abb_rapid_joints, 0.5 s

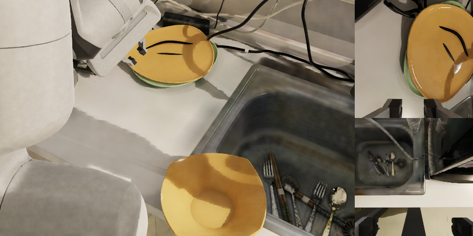R joints -1 -43 -1 -156 0 116 44, 330 -260 354, 5 1 -100, -2 -100 -1, 78. L joints 19 21 6 -129 -54 149 45, 507 458 110, 30 -29 -91, 89 -26 38, 23. Camera -117 7 733, 59 32 -74, 49 -87 1
T_ROB_R: MoveAbsJ [-0.9,-43.3,-0.9,-155.9,0.1,115.8,44.5], vmax, fine, tool0;
T_ROB_R: g_MoveTo 78.0;
T_ROB_L: MoveAbsJ [19.2,21.4,5.7,-129.2,-54.0,148.7,45.1], vmax, fine, tool0;
T_ROB_L: g_MoveTo 22.7;

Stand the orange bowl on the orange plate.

T_ROB_L: MoveAbsJ [5.9,11.6,12.3,-140.2,-27.1,149.8,22.7], vmax, fine, tool0;
T_ROB_L: g_MoveTo 24.0;
